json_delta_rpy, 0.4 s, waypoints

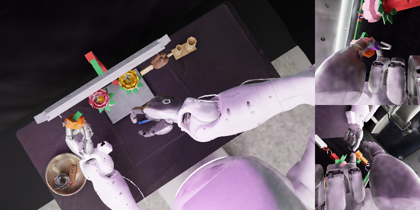R 404 77 321, -1 74 -67, -99 9 12, 30, tips -52 -74 196, -47 -112 196, -27 -77 97, -7 -80 91, 11 -88 81. L 534 233 269, 40 -74 54, 92 32 -24, 11, tips -44 85 189, -45 106 191, -27 77 97, -6 80 92, 12 87 83. Camera 379 24 1045, 6 -5 -100, -58 -81 0

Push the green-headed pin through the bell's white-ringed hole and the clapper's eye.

{"right": {"position": {"x": -0.1, "y": 0.2, "z": 0.0}, "rotation": {"roll": 0.1, "pitch": 0.0, "yaw": 0.1}, "grip": 0.34, "thumb": {"thumb_x": 0.0, "thumb_y": -0.1, "thumb_z": 0.0}, "index": {"index_x": 0.0, "index_y": 0.1, "index_z": 0.0}, "middle": {"middle_x": -0.1, "middle_y": -0.1, "middle_z": -0.1}, "ring": {"ring_x": 0.0, "ring_y": 0.0, "ring_z": 0.1}}, "left": {"position": {"x": 3.7, "y": -0.4, "z": -5.1}, "rotation": {"roll": 0.1, "pitch": 0.1, "yaw": 0.1}, "grip": 0.00, "thumb": {"thumb_x": -0.1, "thumb_y": -0.1, "thumb_z": 0.1}, "index": {"index_x": 0.3, "index_y": -0.8, "index_z": -0.4}, "ring": {"ring_x": -0.1, "ring_y": 0.1, "ring_z": -0.1}}}
